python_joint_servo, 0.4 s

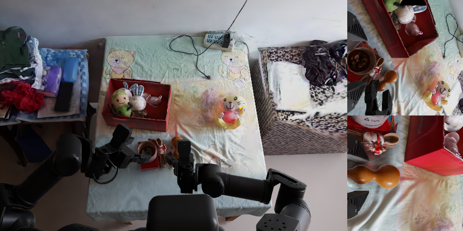R joints -36 -37 75 -119 -90 9 -74, 408 -24 27, 61 12 -79, 7 -99 -11, 56. L joints -34 61 -24 -134 116 70 47, 388 122 194, 46 -38 -80, -64 -77 0, 75. Camera -3 18 1280, 43 -2 -90, -4 -100 1
right.servo_j([-0.635, -0.642, 1.315, -2.071, -1.576, 0.159, -1.287])
right.gripper.move(0.056)
left.servo_j([-0.599, 1.067, -0.427, -2.338, 2.019, 1.224, 0.813])
left.gripper.move(0.075)

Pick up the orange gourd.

right.servo_j([-0.638, -0.641, 1.318, -2.063, -1.569, 0.160, -1.275])
right.gripper.move(0.000)
left.gripper.move(0.076)
